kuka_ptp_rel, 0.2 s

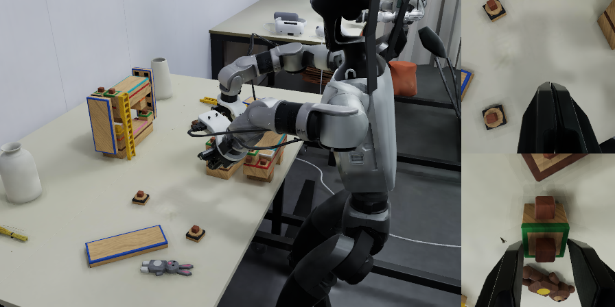R joints -92 -36 86 48 -14 -29 64, 371 -135 35, 16 -11 -98, 54 84 0, 31. L joints -113 121 -103 -29 -90 41 -12, 255 230 134, 58 -29 -76, -45 -90 1, 0. Camera -87 1000 638, 31 -81 -49, -93 -36 0

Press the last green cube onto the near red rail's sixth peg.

R: PTP_REL {A1 -1.38, A2 -2.23, A3 -0.78, A4 -3.88, A5 1.25, A6 0.96, A7 2.38}
R: GRIP(0.0)
L: PTP_REL {A1 0.20, A2 0.05, A3 0.17, A4 0.28, A5 0.30, A6 -0.06, A7 -0.47}
